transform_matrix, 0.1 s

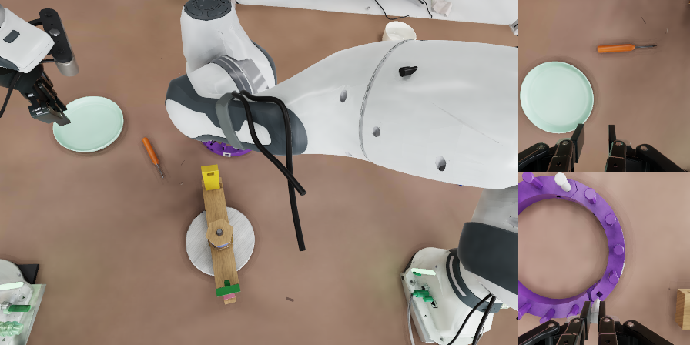R 375 54 86, 1 2 -100, -99 -16 -2, 13. L 334 351 208, -1 0 -100, -90 -43 1, 31. Camera -3 7 706, 38 -11 -92, -4 -99 10
right matrix: 0.165 -0.986 0.014 0.375 -0.986 -0.165 0.024 0.054 -0.021 -0.018 -1.000 0.086; gripper: 0.013
left matrix: 0.432 -0.902 -0.010 0.334 -0.902 -0.432 -0.005 0.351 0.000 0.011 -1.000 0.208; gripper: 0.031

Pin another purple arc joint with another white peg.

right matrix: 0.167 -0.986 0.020 0.376 -0.986 -0.167 0.017 0.054 -0.014 -0.022 -1.000 0.084; gripper: 0.000
left matrix: 0.430 -0.903 -0.004 0.334 -0.903 -0.430 0.002 0.354 -0.004 0.003 -1.000 0.209
